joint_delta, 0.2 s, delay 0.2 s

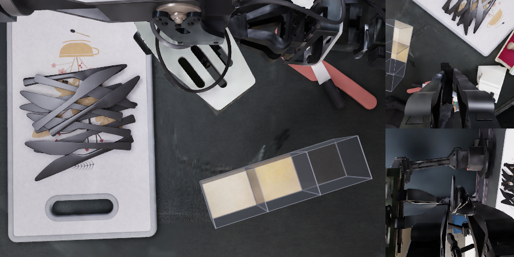R joints -2 -8 61 6 -52 87, 31 -50 220, 12 99 0, 0 0 -100, 14. L joints -1 23 -31 2 99 -37, -12 9 237, 0 0 -100, 79 62 0, 10. Camera -116 -2 709, 7 -2 -100, 0 -100 2

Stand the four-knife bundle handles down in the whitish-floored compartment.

R500499500500501500486 L499500500500499499515
